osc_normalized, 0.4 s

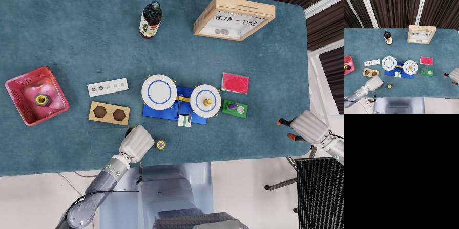R 324 -376 150, -18 18 -97, 72 70 0, 51, tips -15 89 130, -26 137 140, -29 76 89, -43 78 74, -58 79 61. L 293 164 66, -11 -8 -99, 60 -80 0, 23, tips 5 96 118, 26 116 142, 23 80 76, 40 82 68, 57 81 60. Camera 350 246 894, 5 -25 -97, -3 -97 25

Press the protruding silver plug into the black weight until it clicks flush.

[0.000, 0.000, 0.000, 0.000, 0.000, 0.000, -0.02, 0.000, 0.000, 0.000, 0.000, 0.000, 0.000, 0.000, 0.000, 0.000, 0.000, 0.000, 0.000, 0.000, 0.000, 0.000, 0.005, -0.010, -0.022, 0.004, 0.002, 0.005, 1.00, -0.018, 0.029, -0.065, -0.008, -0.074, -0.033, 0.000, 0.000, 0.000, 0.000, 0.000, 0.000, 0.000, 0.000, 0.000]
